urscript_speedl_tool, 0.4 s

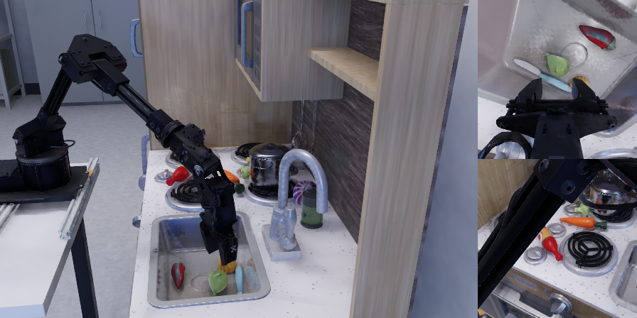R -34 444 652, 12 99 3, -55 4 84, 43. Camera 457, 0 39 92, 100 0 0

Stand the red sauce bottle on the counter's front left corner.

speedl(in_tool([-0.041, 0.118, -0.068, -0.08, -0.32, -0.10]), a=5)
rq_move(42)
